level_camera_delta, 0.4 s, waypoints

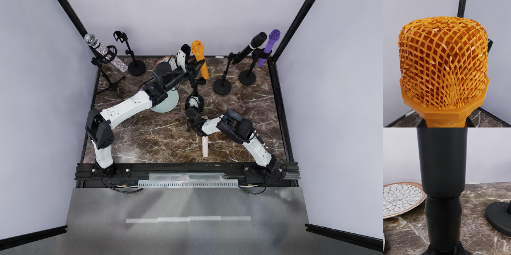R 29 947 554, 9 6 99, 100 0 -9, 17. L 40 648 552, 77 -8 64, 63 -12 -77, 34. Camera 1034, 1 94 35, 100 -1 0

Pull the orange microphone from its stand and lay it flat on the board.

R505507503499502501483 L480452493507497493466
